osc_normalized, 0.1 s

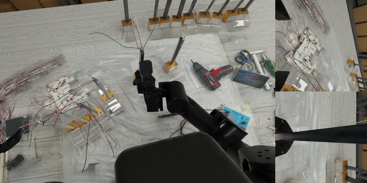R 453 -24 137, 74 5 -67, 6 -100 -1, 13. L 270 546 199, 70 -40 -59, -50 -86 -1, 103. Camera 153 32 838, 27 -4 -96, -14 -99 0

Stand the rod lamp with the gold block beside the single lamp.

[0.040, -0.147, -0.014, 0.005, 0.013, 0.065, 1.00, 0.000, 0.000, 0.000, 0.000, 0.000, 0.000, -1.00]
